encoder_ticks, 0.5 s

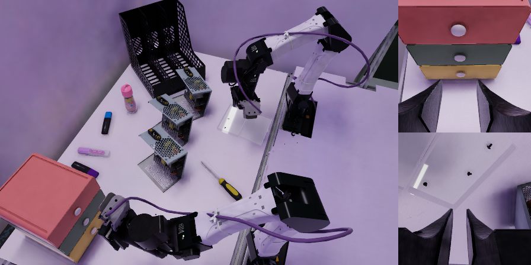R joints 32 78 55 -58 -6 -91, 223 -187 84, 8 16 -98, 83 54 15, 15. L joints 27 79 44 23 31 6, 404 421 201, 98 -7 -18, -7 -100 0, 38. Camera 84 595 942, 21 -57 -80, -94 -35 0
2412,2936,2671,1388,1981,1014,15,2360,2946,2546,2308,2405,2116,38

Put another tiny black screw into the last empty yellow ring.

2352,2940,2568,1431,1933,886,14,2360,2946,2546,2308,2405,2116,38
